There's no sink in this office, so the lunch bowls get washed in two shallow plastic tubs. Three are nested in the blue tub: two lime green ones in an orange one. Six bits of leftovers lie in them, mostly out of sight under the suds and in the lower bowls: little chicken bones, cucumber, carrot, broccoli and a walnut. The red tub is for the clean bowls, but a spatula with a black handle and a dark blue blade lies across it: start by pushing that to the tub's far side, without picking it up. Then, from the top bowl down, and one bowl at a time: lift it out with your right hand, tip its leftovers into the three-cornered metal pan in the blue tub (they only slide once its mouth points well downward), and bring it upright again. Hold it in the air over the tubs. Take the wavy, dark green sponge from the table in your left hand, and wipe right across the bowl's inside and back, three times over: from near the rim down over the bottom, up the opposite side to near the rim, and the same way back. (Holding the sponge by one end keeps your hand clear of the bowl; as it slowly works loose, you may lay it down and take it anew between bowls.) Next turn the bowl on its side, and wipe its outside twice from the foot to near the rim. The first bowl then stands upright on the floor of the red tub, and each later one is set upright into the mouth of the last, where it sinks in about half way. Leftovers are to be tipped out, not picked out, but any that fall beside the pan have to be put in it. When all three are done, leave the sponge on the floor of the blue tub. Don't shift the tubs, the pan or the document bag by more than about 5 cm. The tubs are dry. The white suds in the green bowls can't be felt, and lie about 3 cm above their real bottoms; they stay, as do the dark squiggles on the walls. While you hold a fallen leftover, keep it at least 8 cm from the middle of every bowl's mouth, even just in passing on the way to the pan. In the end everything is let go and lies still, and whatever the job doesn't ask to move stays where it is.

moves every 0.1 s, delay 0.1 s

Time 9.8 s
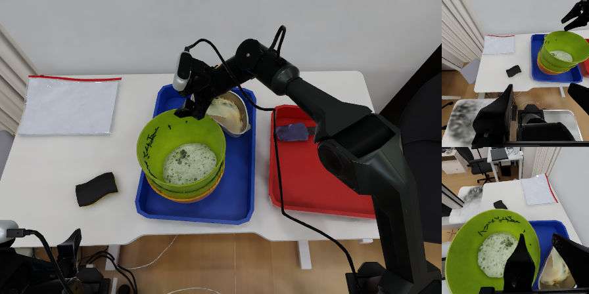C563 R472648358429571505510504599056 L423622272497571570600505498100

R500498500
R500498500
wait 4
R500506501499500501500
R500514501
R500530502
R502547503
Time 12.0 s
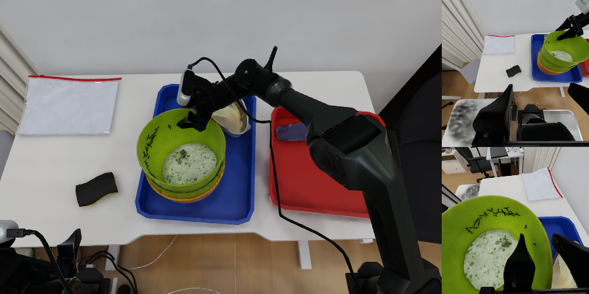C563 R471662358428570504510504599056 L423622272497571570600505498100

hold
hold
R500500499499500500460
R500500499499500500460
R500500499499500500460
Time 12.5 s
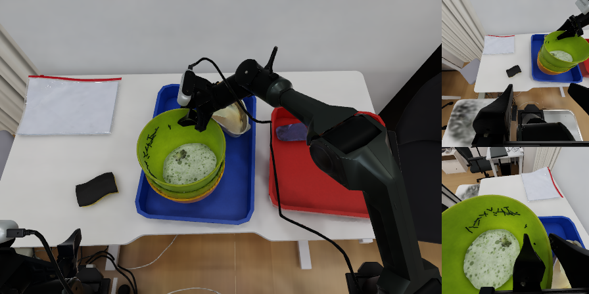C563 R472663358428570504510504599031 L423622272497571570600505498100

R499500499499500500478
R500500499499499500495
R500499500500499500495
R499499500500500500495
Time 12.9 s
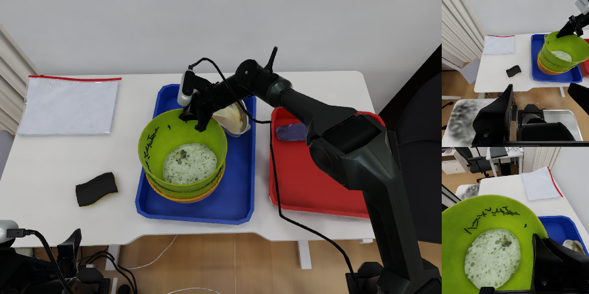C563 R472663358428570504510505599006 L423622272497571570600505498100

R500492500
R500484500
R500471500
R499457500
R499443499
R499435499
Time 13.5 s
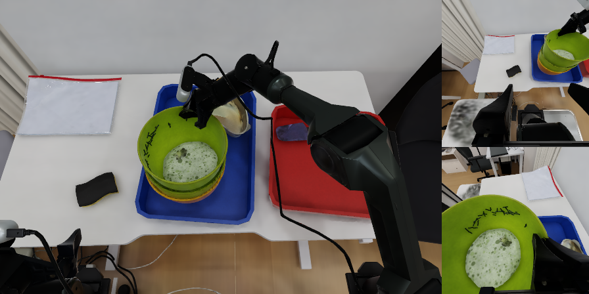C563 R472658358430571503510506599006 L423622272497571570600505498100

R499445498
R500457498
R500473498
R500482498
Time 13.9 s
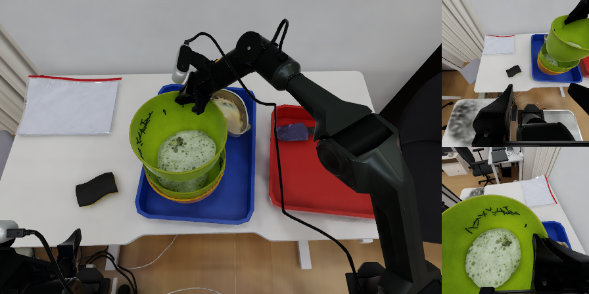C563 R472645358429570503510505599005 L423622272497571570600505498100

R500486499
R499486499
R499485499
R499485499
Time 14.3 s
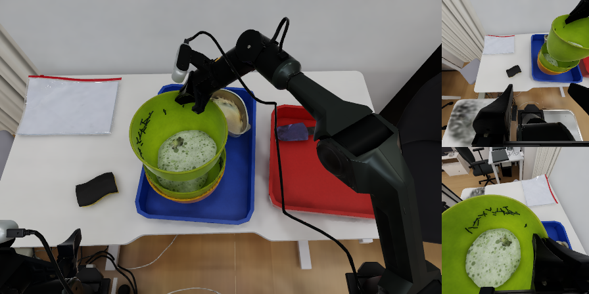C563 R472644358429571503510506599005 L423622272497571570600505498100

R499487500
R499491500
R500496500
hold
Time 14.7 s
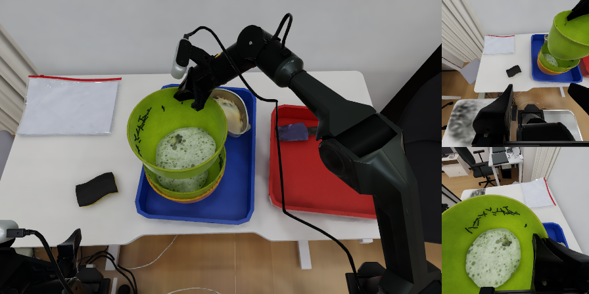C563 R472641358428570504510505599005 L423622272497571570600505498100

hold
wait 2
R502501501498502500495
R503501503496505500495
R508502507489512501495
